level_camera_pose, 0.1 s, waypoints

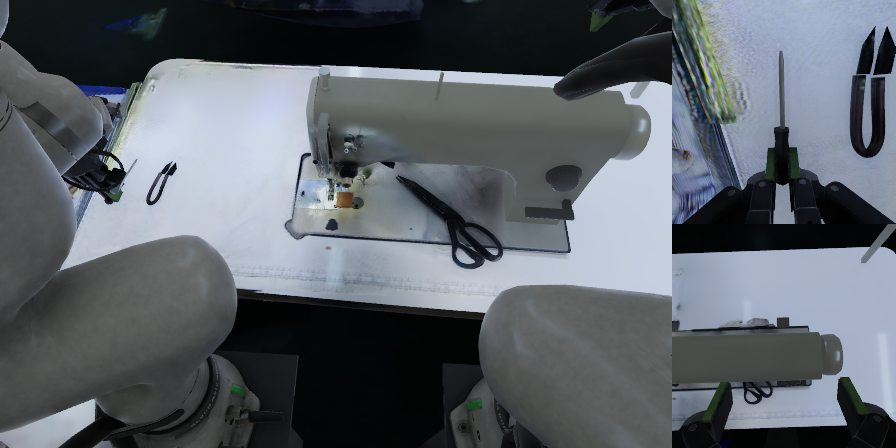R 317 324 437, 4 88 48, 100 0 -9, 91. L -445 707 495, 2 100 9, 96 0 -27, 14. Camera 723, -2 86 51, 100 3 0
R579581359504588548600500491091 L389677374502600509596500473014

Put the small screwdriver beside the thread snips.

L388677374502599510596500472000
